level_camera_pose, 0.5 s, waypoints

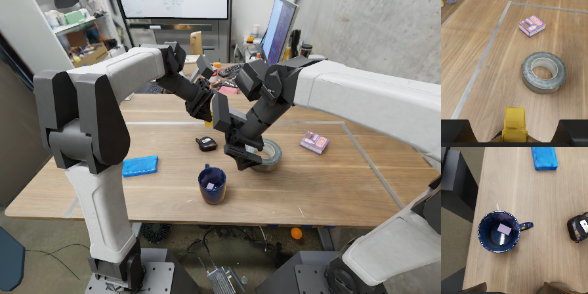R 51 375 320, -52 85 3, -6 -7 100, 74. L -48 370 493, 73 66 18, 23 1 -97, 28. Camera 545, -1 73 69, 100 1 0
R513594330448585503494493600074 L488592373573566518523501403028

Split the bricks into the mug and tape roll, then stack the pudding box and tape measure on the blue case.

R531597335441579519509483598074 L504598369561575527542498409000
